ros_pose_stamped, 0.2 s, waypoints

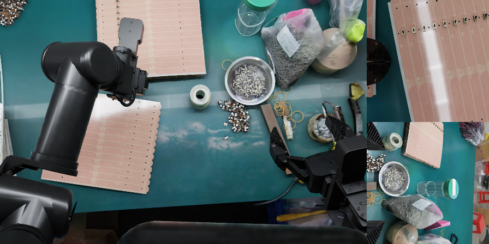R 261 -221 230, 80 13 -59, 15 -99 -1, 105. L 407 129 38, 12 -3 -99, -21 -98 0, 0. Camera 155 24 979, 16 -1 -99, -7 -100 0
right_pose: {position: {x: 0.2611, y: -0.2212, z: 0.2302}, orientation: {x: -0.890, y: -0.066, z: -0.450, w: 0.040}}
right_gripper: {position: 0.1052}
left_pose: {position: {x: 0.4074, y: 0.1291, z: 0.0382}, orientation: {x: 0.992, y: -0.105, z: 0.064, w: 0.009}}
left_gripper: {position: 0.0000}

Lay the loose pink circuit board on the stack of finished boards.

left_pose: {position: {x: 0.4052, y: 0.1273, z: 0.0193}, orientation: {x: 0.992, y: -0.106, z: 0.064, w: 0.008}}
